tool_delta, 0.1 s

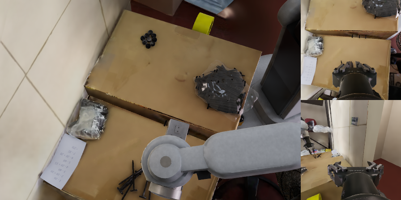R 17 764 773, -74 25 -62, -64 -1 76, 102. L 17 900 215, -8 97 25, 96 14 -26, 21. Camera 961, 0 92 40, 100 0 0

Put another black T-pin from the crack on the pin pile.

L525497508495502503501
